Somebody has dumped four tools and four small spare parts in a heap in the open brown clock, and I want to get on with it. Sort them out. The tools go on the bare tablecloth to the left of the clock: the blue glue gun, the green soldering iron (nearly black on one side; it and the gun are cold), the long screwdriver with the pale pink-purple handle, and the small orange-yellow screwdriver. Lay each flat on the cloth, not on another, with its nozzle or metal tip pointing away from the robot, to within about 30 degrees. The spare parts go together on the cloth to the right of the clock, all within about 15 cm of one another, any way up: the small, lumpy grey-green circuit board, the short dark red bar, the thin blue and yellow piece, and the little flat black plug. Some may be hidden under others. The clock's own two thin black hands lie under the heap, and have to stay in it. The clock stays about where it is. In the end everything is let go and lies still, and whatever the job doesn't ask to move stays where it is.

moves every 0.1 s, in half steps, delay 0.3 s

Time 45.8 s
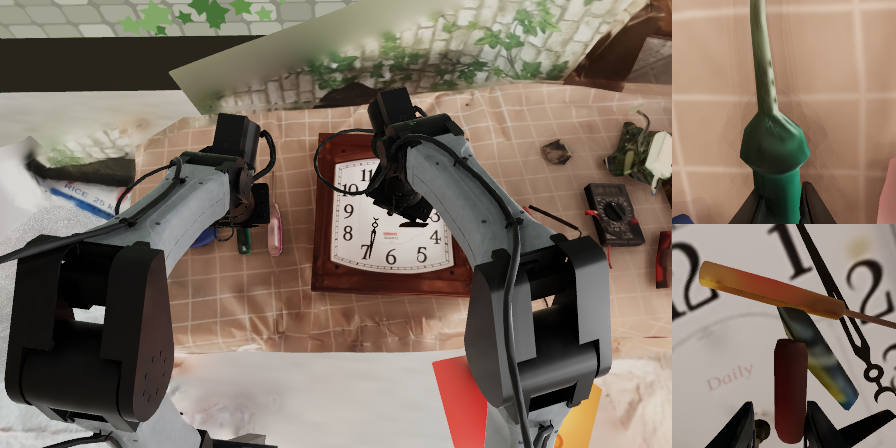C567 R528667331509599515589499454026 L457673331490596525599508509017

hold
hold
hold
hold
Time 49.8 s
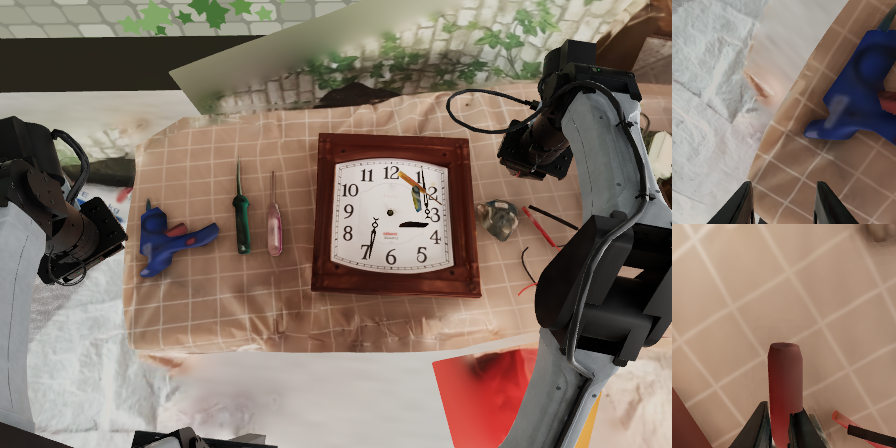C567 R579665346508599514591499458012 L413642299478597514575507566031

R500544516 L473474467503490504500
R501528518 L482474474503494504500
R501512518506500499490 L485476478502496502500
R500506516506500499490 L480476477502494502500
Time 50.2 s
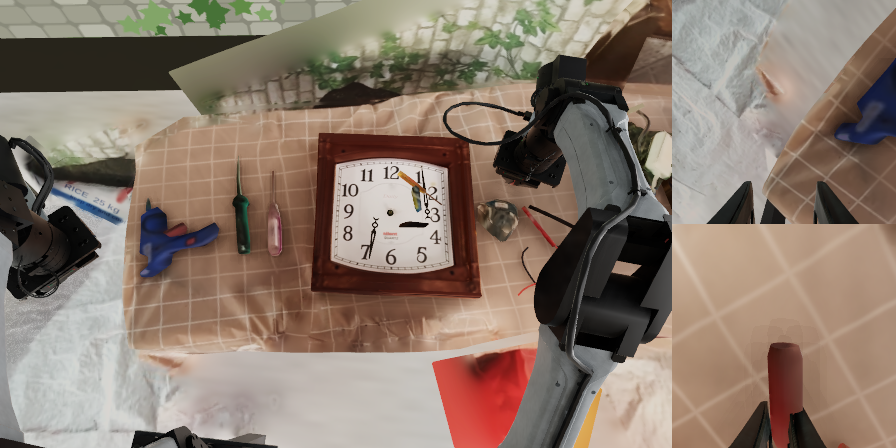C567 R579672346507599513591498459012 L407640295477597512570508571031

R500508512 L482476476502494502500
R499508510 L489478479502496502500
R499506508 L489480481502496502500
R499506506 L489480481502496502500
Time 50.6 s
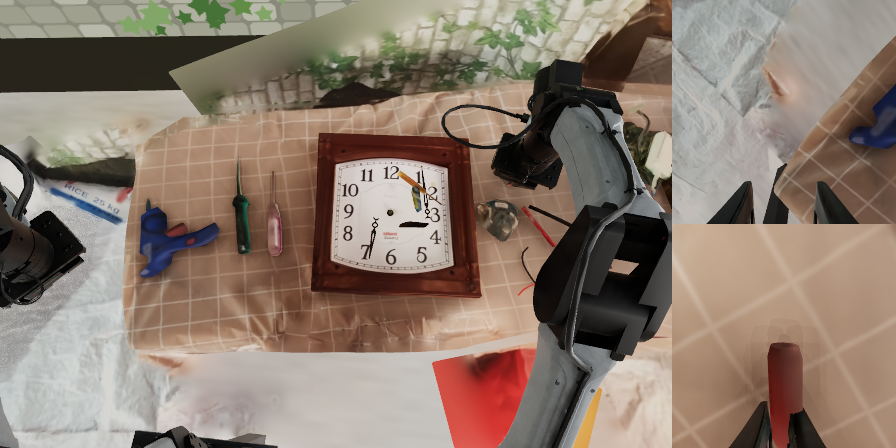C567 R579672347508599515591499459012 L404639293476596511567508574031

R498506502 L489478481502494502500
R500504500 L494480485
L498482488
L501486490
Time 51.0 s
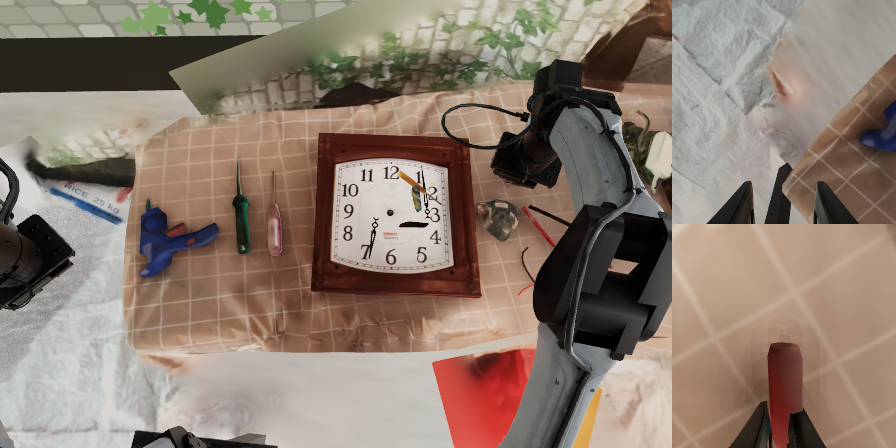C567 R579673348508599515591499459012 L402638291476596510565508575031

L501486492
L501486492
L501486492
L501488492
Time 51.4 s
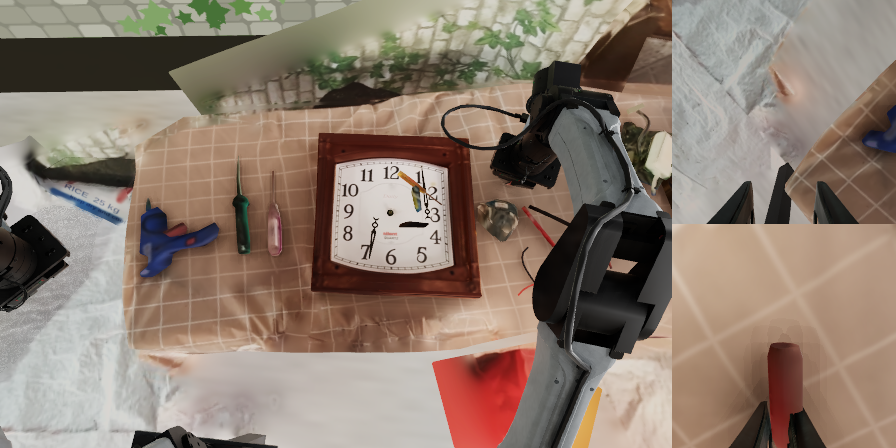C567 R579673348508599515591499459012 L402637291476596510565508576031

L501490496
L502496498
hold
hold
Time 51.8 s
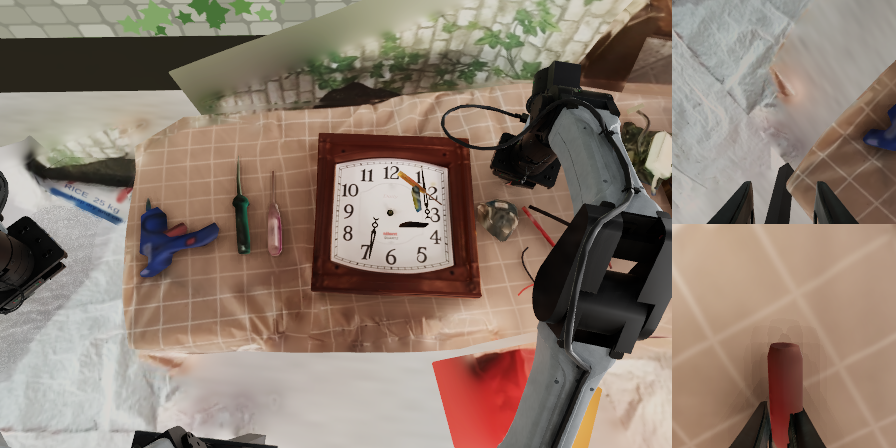C567 R579673348508599515591499459012 L402636290475596511564508576031

hold
R500498500500500500518
R500498500500500500518
R500498500500500500515
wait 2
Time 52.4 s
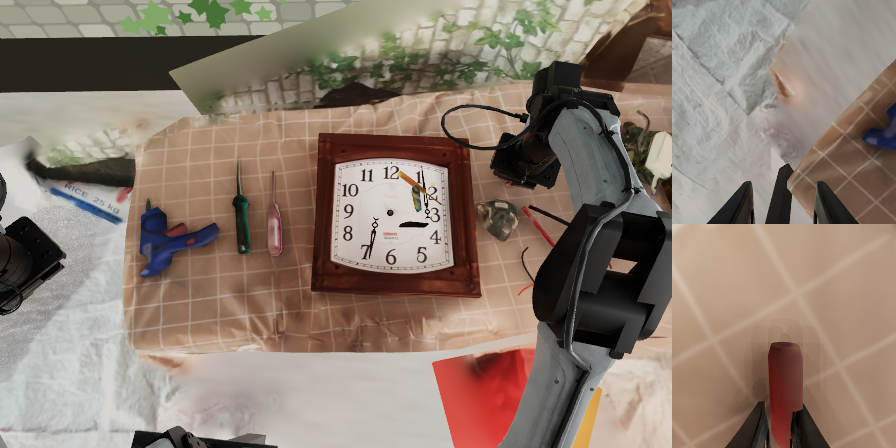C567 R579673348508599515591499459028 L402635290475596511564508576031

hold
R500480500
R500464500
R490440497500496500500
R483422496502492500500
R464424485500484500500
R446424477500478500500
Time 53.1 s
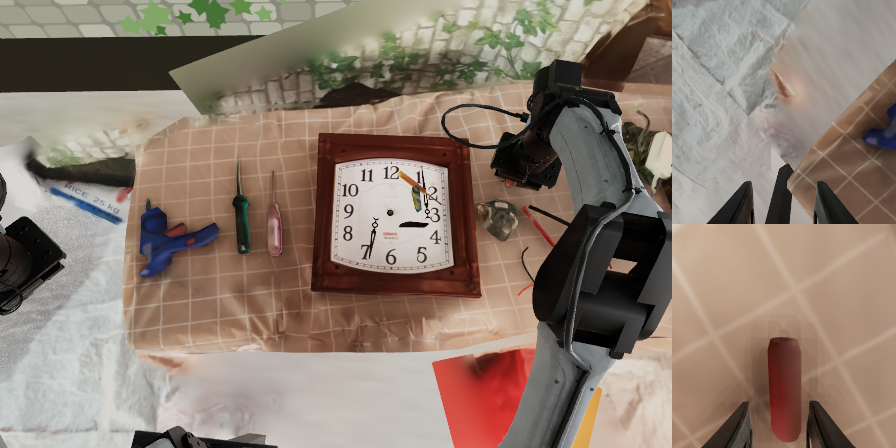C567 R579671348507599515591499459029 L402635290475596511564508576031

R426430474502472500500
R415440470502468500500
R413458468502468500500
R419470471502470500500
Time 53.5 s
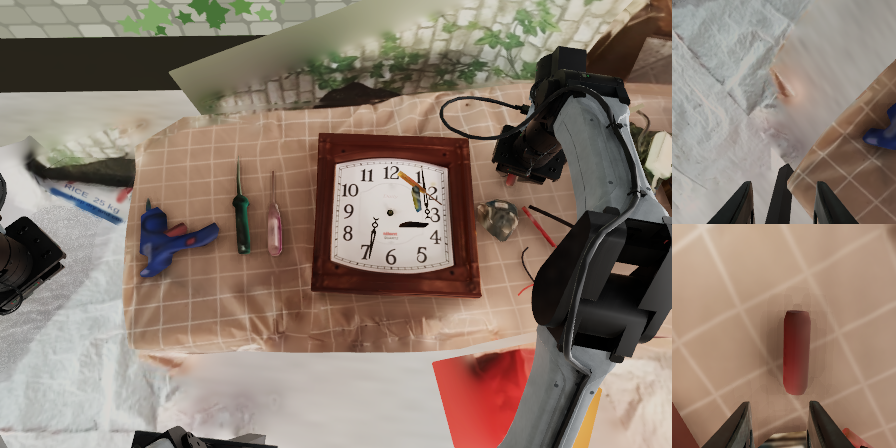C567 R574664346506599514594499466029 L402635290475596511564508576031

R422474475504470501500
R422472481508470501500
R423468483510470501500
R421466483510470501500
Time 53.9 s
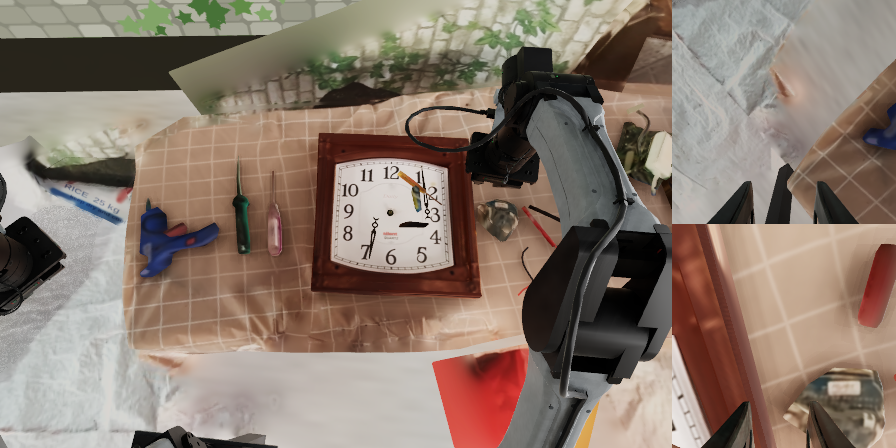C567 R561661340503599512598499481029 L402635290475596511564508576031

R445468494510480501500
R451472493510482501500
R456476492510484501500
R456478488508482499500
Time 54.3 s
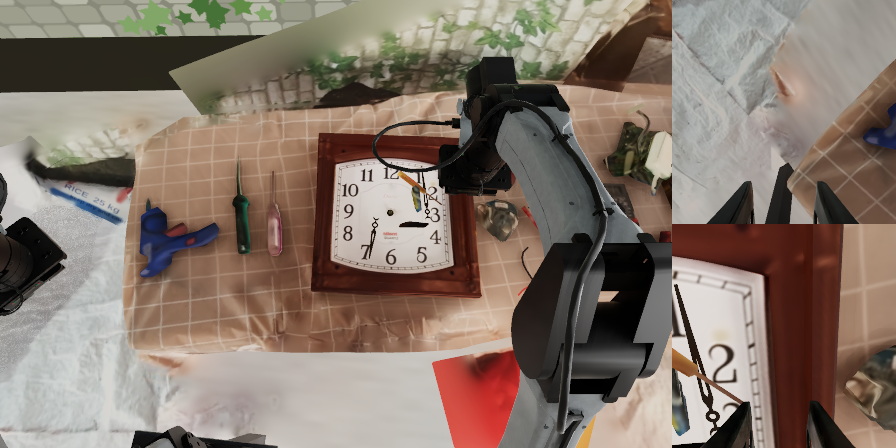C567 R548660336501599513600500496029 L402636290475596511564508576031

R463474495508484501500
R467476499510488501500
R475480497508490501500
R475482495508490501500
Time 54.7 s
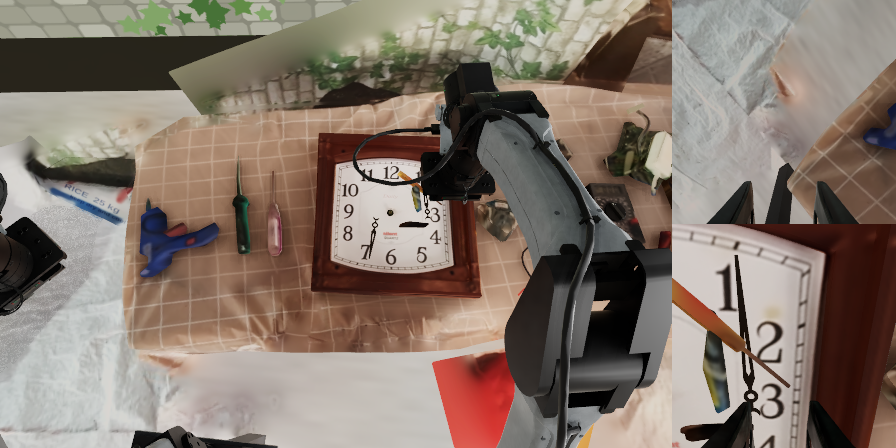C567 R543660334500599513600500503029 L402636290475596511564508576031

R474480500508490501500
R474480500508490501500
R476480499508492501500
R475480497508492501500
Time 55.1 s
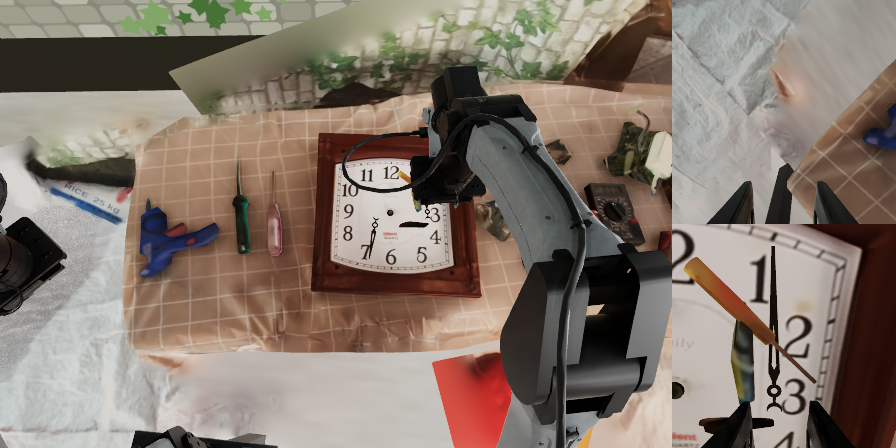C567 R540660332500599513600500506029 L402636290475596511564508576031

R480480499508492501500
R484478502508494501500
R490478503508496501500
R494478503508496501500
